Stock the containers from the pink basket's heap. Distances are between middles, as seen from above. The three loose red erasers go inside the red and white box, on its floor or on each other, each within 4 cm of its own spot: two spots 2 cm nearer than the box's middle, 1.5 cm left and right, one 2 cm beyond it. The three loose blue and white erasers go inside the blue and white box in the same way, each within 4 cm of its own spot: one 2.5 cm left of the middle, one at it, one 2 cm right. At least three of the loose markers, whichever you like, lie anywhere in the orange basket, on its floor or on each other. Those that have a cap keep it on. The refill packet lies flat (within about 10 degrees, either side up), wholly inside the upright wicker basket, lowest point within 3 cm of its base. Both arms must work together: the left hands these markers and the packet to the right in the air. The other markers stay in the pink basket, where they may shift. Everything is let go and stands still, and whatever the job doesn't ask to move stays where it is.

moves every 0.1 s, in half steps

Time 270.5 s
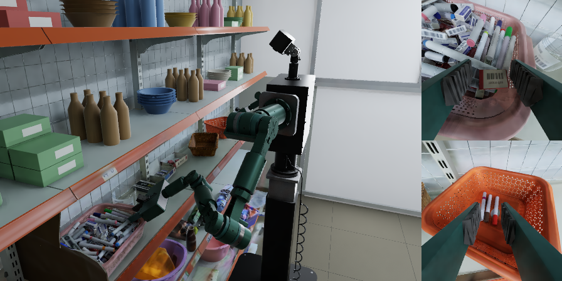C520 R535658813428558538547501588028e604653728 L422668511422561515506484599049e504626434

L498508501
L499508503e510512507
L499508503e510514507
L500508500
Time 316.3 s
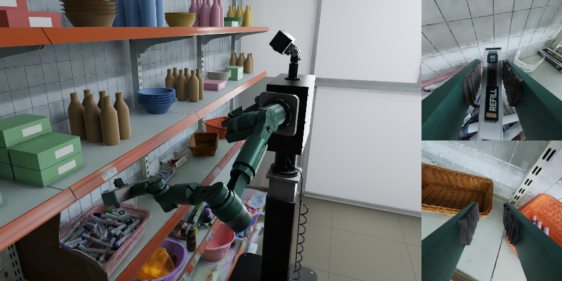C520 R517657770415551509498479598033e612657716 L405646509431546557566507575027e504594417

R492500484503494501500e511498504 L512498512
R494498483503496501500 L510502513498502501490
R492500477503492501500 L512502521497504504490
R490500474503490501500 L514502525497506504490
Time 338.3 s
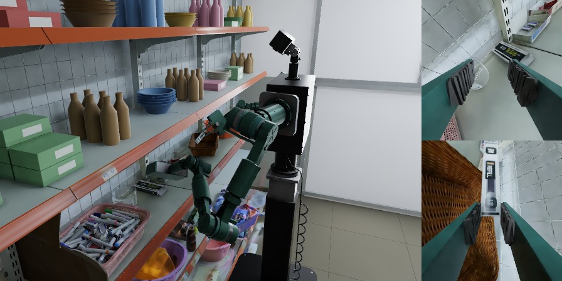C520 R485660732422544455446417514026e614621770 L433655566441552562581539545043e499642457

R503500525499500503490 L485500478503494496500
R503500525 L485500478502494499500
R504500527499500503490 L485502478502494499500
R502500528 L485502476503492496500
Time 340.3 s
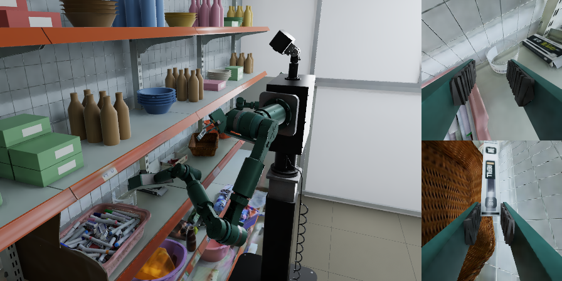C520 R487660747420540454450414513026e616621770 L417655541431551551569526567040e506639446

L486502475504492498500
L486502480504494498500
L486500480504494498500
L486500475504492498500
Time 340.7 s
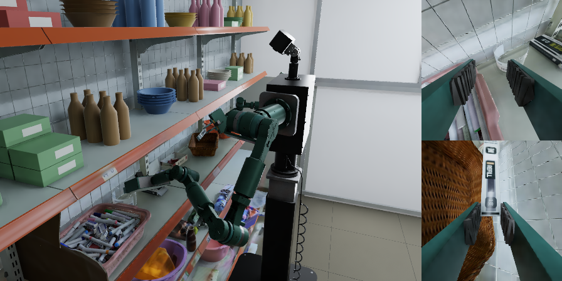C520 R487660747420540454450414513026e616621770 L414655536429550549566523572040e507638445

L485500476503492496500
L485500476503492496500
L488502479504494498500
L487502477504494498500
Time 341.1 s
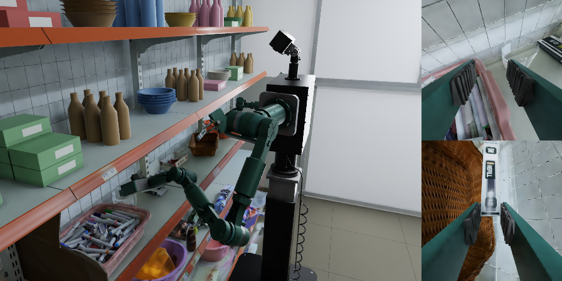C520 R487660747420540454450414513026e616621770 L411656532427550546562520576040e508638444

L485500476504492498500
L485500478504492498500
L485500478504494498500
L488500479504494498500
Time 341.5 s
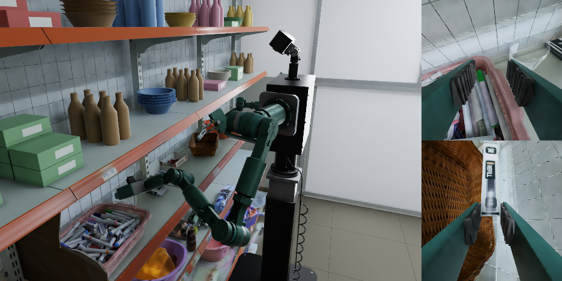C520 R487660747420540454450414513026e616621770 L407656527425550544558517579040e509638443

L487502477504492498500
L485502476504492498500
L485500476504494498500
L485500478504494498500
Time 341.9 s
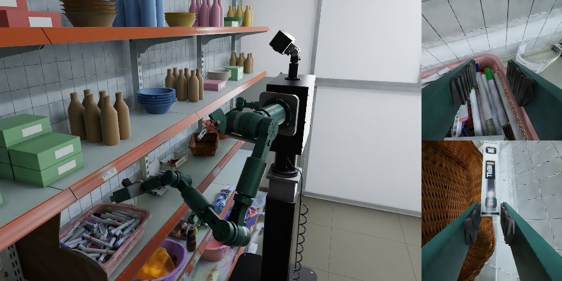C520 R487660747420540454450414513026e616621770 L404656522424550541554514583040e510638443

L488500479504492498500
L487500477504492498500
L485500476504494498500
L485502476504494498500
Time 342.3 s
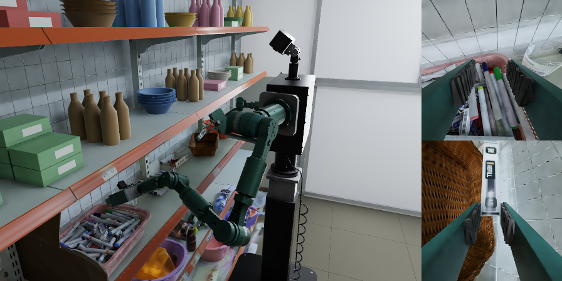C520 R487660747420540454450414513026e616621770 L401656517422550539550512586040e511638442

L485502476504492498500
L488500479502492499500
L488500479502494499500
L485500478504494498500
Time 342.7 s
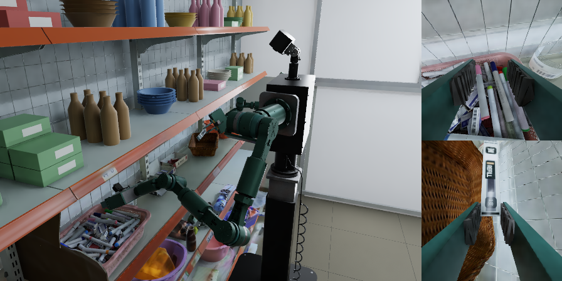C520 R487660747420540454450414513026e616621770 L398656512421550535545509589040e511638442

L485500476504492498500
L485500476504492498500
L487502477504494498500
L492500488
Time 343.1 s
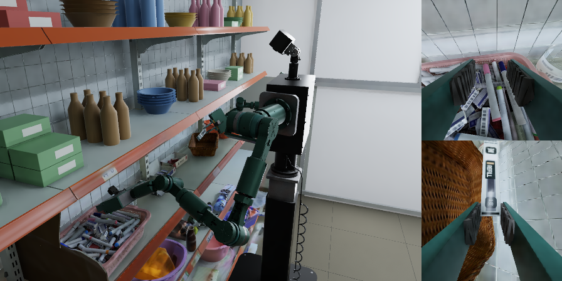C520 R487660747420540454450414513026e616621770 L395656507420550533541507591040e511638442

L493500490502496499495
L491500486504494498495
L491500485
L491500485502496499500
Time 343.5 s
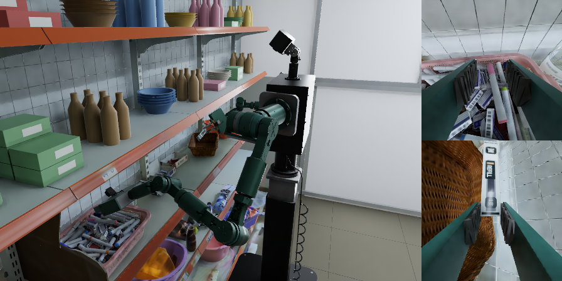C520 R487660747420540454450414513026e616621770 L394656505419550531538505592036e511637442

L491500486503496501500
L495502489502496499500
L495500489
L493500490502496499500
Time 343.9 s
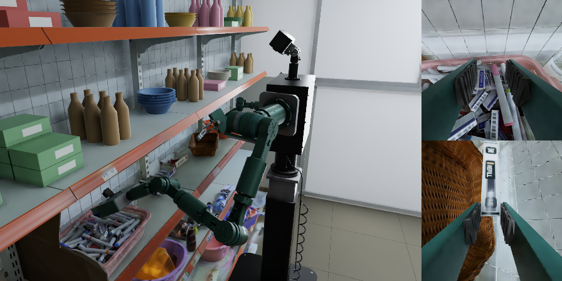C520 R487660747420540454450414513026e616621770 L392656502418549530536503593036e511637442

L494502492
L497500495
L497500495502498499500
L497500493
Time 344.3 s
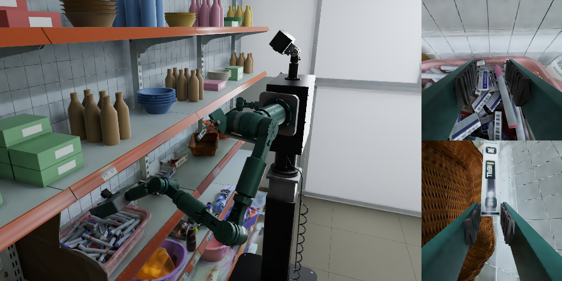C520 R487660747420540454450414513026e616621770 L391656501418549529535503594036e511637442

L497500493
L495500494502498499500
L495502494
L497502493500496500500
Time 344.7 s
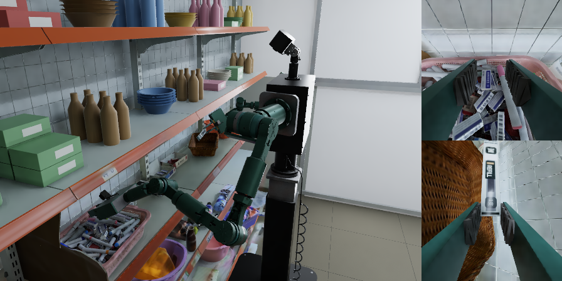C520 R487660747420540454450414513026e616621770 L390656499418549528533502594036e510637442

L497500493
L495500494503498501500
L497500493
L497500493
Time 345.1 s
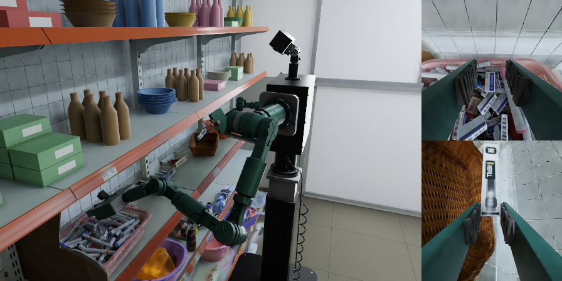C520 R487660747420540454450414513026e616621771 L389656498417549527532501595036e510638442

L498500496
hold
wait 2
R501508502500500496490 L496512500498500492500
R500516504499502489490 L491524500495500485500
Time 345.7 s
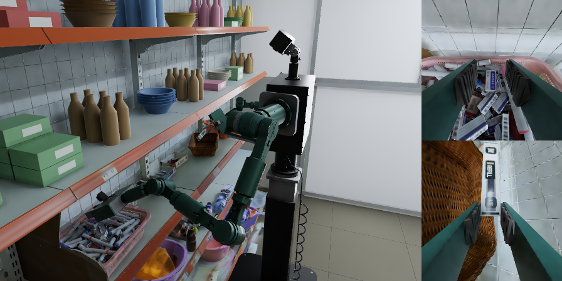C520 R487661748421542455448416514026e615621771 L388658497419552527532500595036e509636442

R501514506499502489490 L489522501496500486500
R502518508501502488490 L491522500498500490500
R502524510501504484490 L491524500498502490500
R502526510503504483490 L492524502496502491500
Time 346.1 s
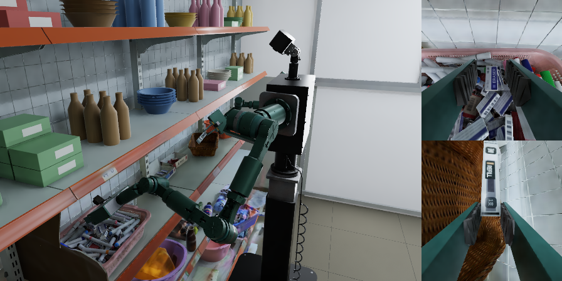C520 R488666750425550457439422515026e613620771 L386663498424559526532500595036e503634441

R502520508503502488490 L494520501497500493500
R503516507501502488490 L496514500
R504518509501504488490 L497510499
R504516509504502489490 L498508501
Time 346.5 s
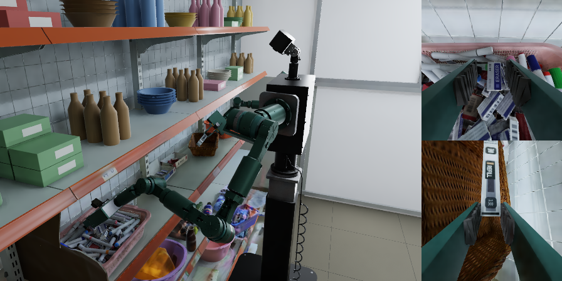C520 R488670751429558459432428515026e611619772 L386666497426562525532500595036e501633442

R504514509502502490490 L498508501
R502512510500502491490 L498506501
R503512507500502491490 L500506500
R501510506503502492490 L500504500500500500465
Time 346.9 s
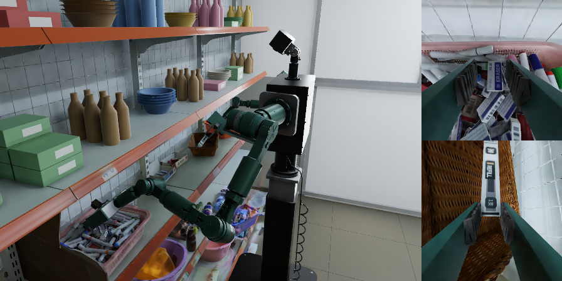C520 R489673753433563461428433515026e609619772 L385667497425562525532500595031e501634442

R501510506504502494490 L500502500500500500465
R500508504502502495490 L501500502500500500474
R502508504501500493490 L501500502500500500481
R502508504501500493490 L501502502500500500481
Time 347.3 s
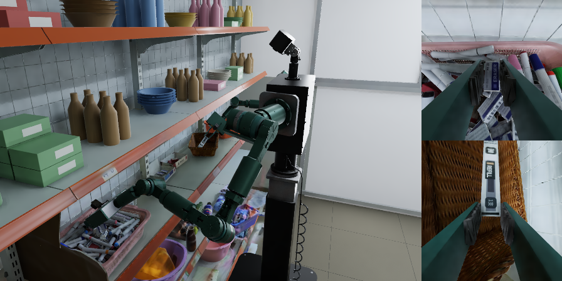C520 R490675754436567462424436515026e607619772 L385667497425561525532501595020e501634443

R500506504 L500502500500500500481
R500506504500502496490
R502506504502502495490
R500506504502500495490
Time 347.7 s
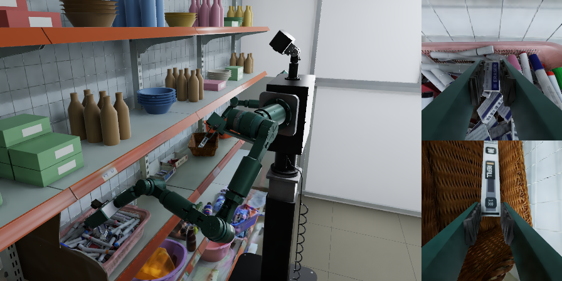C520 R490676755438570463422439515026e605619772 L385667497425561525532500595020e501634443

R500506504502500495490
R499506503502502495490
R497506504502502495490
R496506502504500494490
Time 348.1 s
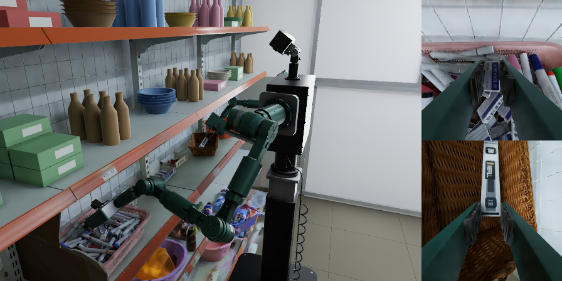C520 R489678756441573465420442515026e603619772 L385667497425561525532500595020e501634443

R496506502504500494490
R496504502
R498502501500500500514
R500502500500500500510
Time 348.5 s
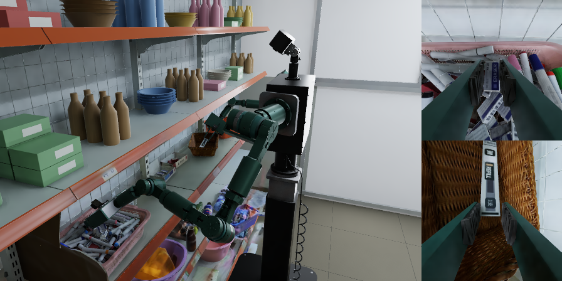C520 R489678756442574466419443514033e601619772 L385667497425561525532500595020e501634443

R500500500500500500506
hold
hold
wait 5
R499492498498500505500 L501488502502500504490
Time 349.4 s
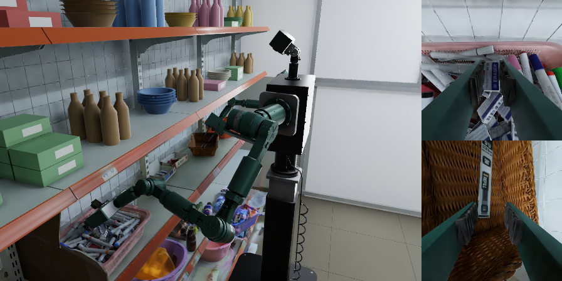C520 R489678756442574466419443515036e602619772 L385667497425561525532500595020e502634443

R499486494494500511500 L499474503504500509490
R499484494494498511500 L499472503503500512490
R499482489495496513500 L500474504503500512490
R498478486497496517500 L502474508504502509490
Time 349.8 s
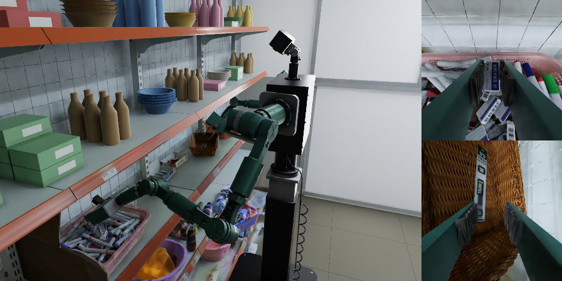C520 R488675754436566462425436515036e606619772 L385661499421554527533500595020e505636443

R497480484497496517500 L502474508504502509490
R497480484497496517500 L502474508503500512490
R499488489498498510500 L501484506503500507490
R500486491498498510500 L503492512
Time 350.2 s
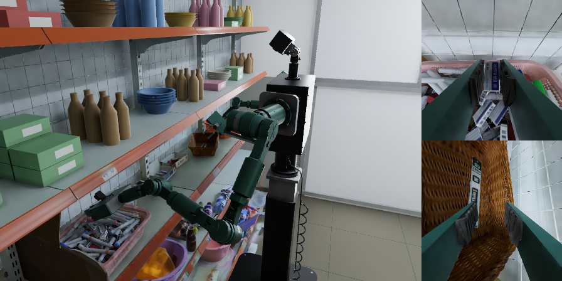C520 R488671751430558459432428514036e610619772 L385657501418549529533500594020e507638444

R499478489499496516500 L507492519501500502490
R501476488497496517500 L510492522500502504490
R503478488497496517500 L510492522
R507482490497498512500 L510496522
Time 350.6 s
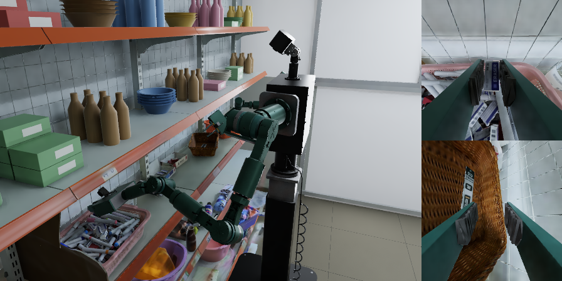C520 R488666749424549456441420513036e614620771 L387655505417547530534501594020e508640446

R510486493498500510500 L511502524
R512486492500500509500 L510504526502502499490
R512488492500500509500 L510502526
R510488493498500510500 L511502524
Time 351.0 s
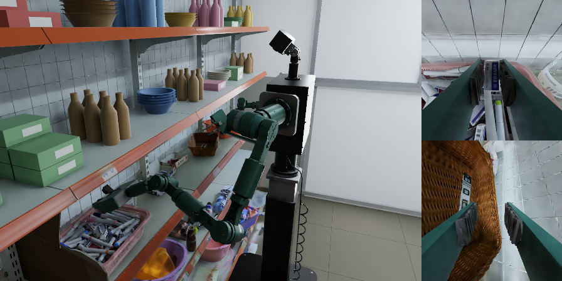C520 R490663747421542456447416514036e619619771 L390656510417547531535500594020e508642449

R516490492498502505500 L511502524500502500490
R521494493499504503500 L512502525
R523496493499504503500e532494498 L511502524499502498490
R523496493499506503500 L511504524
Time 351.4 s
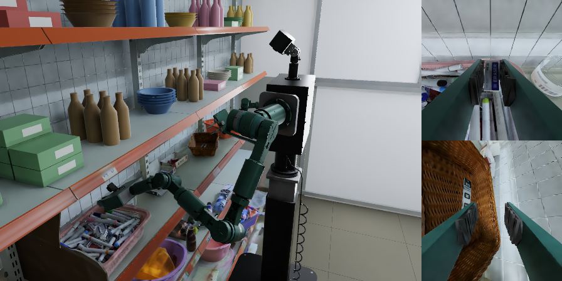C520 R494660746418539458451415517036e625617772 L392656516418548532536500593020e508644452

R523496493 L511502524
R523496493501504502500 L512502525500502500490
R524496495501506502500 L510502526
R528498494500506500500 L509502524499502498490
